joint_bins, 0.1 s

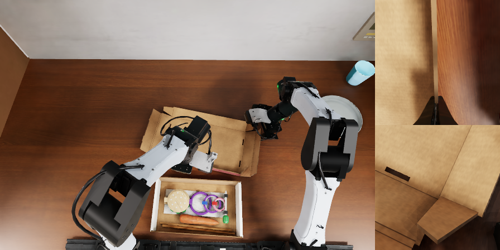R joints -2 138 106 -66 -30 -106, 426 -184 15, -11 50 -86, 98 20 -1, 94. L joints -32 104 65 -47 -5 70, 285 82 43, 9 3 -100, -97 21 -8, 3. Camera 42 55 868, 42 2 -91, 2 -100 -1

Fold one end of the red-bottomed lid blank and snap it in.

129 129 130 126 128 127 251 128 128 128 128 128 128 0
